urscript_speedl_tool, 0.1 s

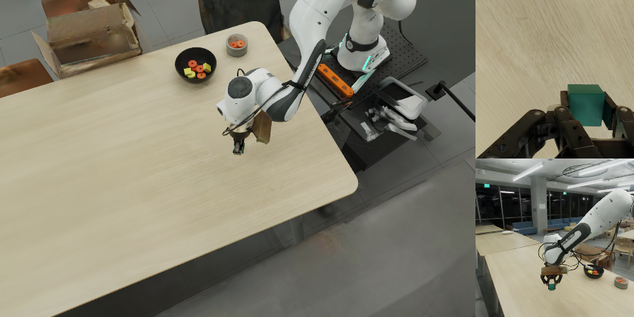R 11 1208 658, 1 100 0, -15 0 -99, 32. Camera 1303, 0 89 45, 100 0 0

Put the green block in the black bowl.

speedl(in_tool([-0.131, -0.238, -0.002, 0.01, 0.01, -0.22]), a=5)
rq_move(255)
